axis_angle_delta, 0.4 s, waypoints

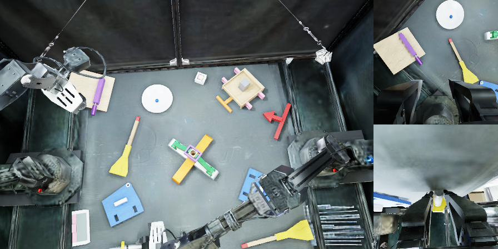R -249 171 13, -1 64 -77, -100 -2 -1, 16. L 174 298 277, 16 -16 -97, -72 -69 -1, 43. Camera -160 -4 981, 32 -1 -95, -7 -100 -1

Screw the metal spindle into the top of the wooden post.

right position: 3.0 -1.4 5.3; rotation: -0.23 -0.02 -0.97 6.9; gripper: 0.0
left rotation: -0.20 0.13 0.97 0.1; gripper: 4.3
